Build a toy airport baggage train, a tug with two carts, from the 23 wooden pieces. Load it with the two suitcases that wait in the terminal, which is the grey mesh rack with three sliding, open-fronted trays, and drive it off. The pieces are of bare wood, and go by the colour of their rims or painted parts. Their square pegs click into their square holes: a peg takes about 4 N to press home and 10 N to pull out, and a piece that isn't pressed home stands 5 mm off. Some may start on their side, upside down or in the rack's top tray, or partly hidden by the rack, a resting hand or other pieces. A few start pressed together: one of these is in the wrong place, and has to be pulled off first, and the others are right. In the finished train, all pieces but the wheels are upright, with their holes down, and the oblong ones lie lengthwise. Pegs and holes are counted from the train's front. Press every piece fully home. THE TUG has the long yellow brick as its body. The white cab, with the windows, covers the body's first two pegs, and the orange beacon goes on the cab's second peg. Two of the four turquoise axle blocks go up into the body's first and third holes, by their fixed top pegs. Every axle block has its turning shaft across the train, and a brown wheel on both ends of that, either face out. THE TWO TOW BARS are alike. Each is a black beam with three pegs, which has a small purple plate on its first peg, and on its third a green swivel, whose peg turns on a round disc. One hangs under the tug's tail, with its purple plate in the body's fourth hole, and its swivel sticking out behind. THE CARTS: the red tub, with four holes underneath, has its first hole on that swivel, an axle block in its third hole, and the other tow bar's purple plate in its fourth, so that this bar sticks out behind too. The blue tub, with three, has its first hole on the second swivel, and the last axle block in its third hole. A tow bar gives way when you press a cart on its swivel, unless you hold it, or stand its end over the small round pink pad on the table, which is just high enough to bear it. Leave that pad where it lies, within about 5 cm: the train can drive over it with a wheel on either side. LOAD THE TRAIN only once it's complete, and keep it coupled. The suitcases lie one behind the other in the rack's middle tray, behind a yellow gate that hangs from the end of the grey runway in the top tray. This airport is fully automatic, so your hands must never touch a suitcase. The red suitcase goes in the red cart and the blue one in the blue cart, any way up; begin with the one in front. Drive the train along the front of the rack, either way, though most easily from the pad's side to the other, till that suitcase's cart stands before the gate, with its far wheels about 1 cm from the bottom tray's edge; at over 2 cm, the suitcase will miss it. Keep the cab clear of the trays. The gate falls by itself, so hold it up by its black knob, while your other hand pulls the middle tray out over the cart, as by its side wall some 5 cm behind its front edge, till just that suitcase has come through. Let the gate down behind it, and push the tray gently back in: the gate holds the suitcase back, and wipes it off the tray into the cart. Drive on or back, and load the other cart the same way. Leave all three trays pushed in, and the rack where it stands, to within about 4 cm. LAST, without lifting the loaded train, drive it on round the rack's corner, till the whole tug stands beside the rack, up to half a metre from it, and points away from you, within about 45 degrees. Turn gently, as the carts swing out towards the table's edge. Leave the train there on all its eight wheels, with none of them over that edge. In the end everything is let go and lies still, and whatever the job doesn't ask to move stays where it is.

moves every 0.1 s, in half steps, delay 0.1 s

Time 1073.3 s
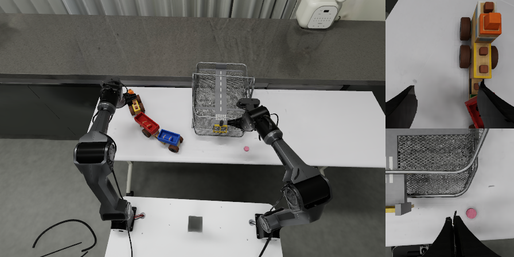C558 R551689368502591541600500495000 L412690397480588543592501540057

L454476420
L456478422
L457482429
L460486437
L466490448
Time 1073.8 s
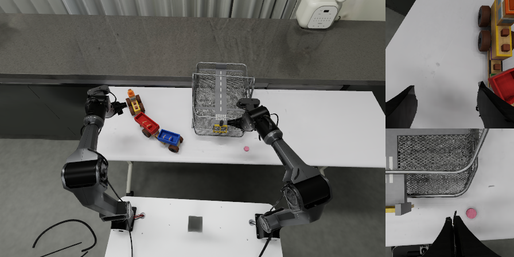C558 R551689368502591541600500495000 L406685383479587544592501540057

L474496467
L477500472
L478504474494498500500
L478504474494498500500
L480504475494498500500
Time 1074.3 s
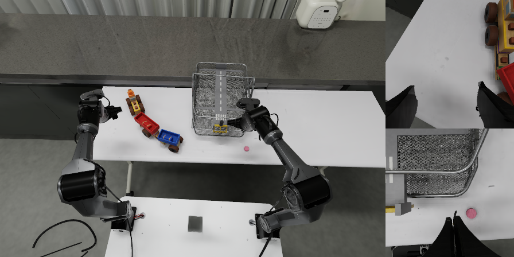C558 R551689368502591541600500495000 L404683377479587546592501540057

L480506475493496499500
L481508476493496499500
L482508475493496499500
L484510476493496499500
L484510482493496499500
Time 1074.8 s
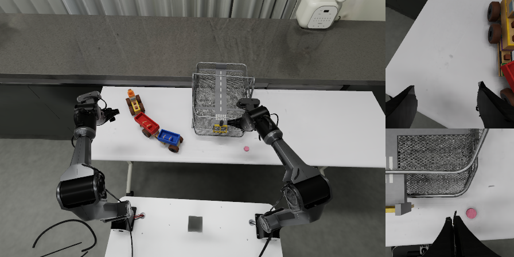C558 R551689368502591541600500495000 L402681373479586546592501540057

L487512488491498497500
L487514490490498499500
L488514492493496499500
L489512495493496499500
L489512495493496499500
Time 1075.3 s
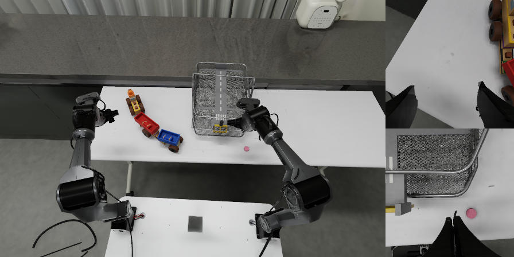C558 R551689368502591541600500495000 L402681372479586546592501539057

L487512496493496499500
L486512495493496499500
L487512496493496499500
L487512496493496499500
L489512495493496499500
L487512496493496499500
L489512495493496499500
L489512495493496499500
L487512496493496499500
L487512496493496499500
L487512496493496499500
L489512495493496499500
L489512495493496499500
L487512496493496499500
L486512495493496499500
L487512496493496499500
L487512496493496499500
L489512495493496499500
L489512495493496499500
L487512496493496499500
L487512496493496499500
L487512496493496499500
L489512495493496499500
L489512495493496499500
L490510496494498500500
L489510497494498500500
L490510499494498500500
L490510499494498500500
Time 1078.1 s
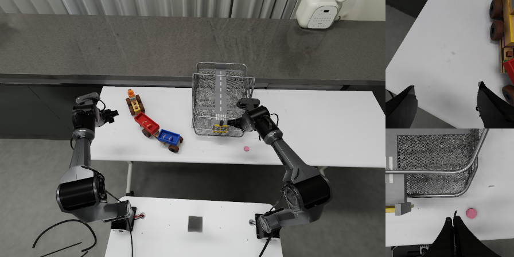C558 R551689368502591541600500495000 L402682372479587545592501540057

L490510499494498500500
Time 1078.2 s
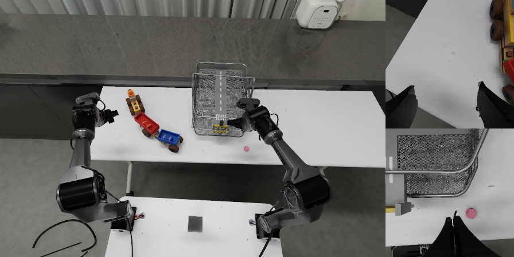C558 R551689368502591541600500495000 L402682372479587545592501540057

done
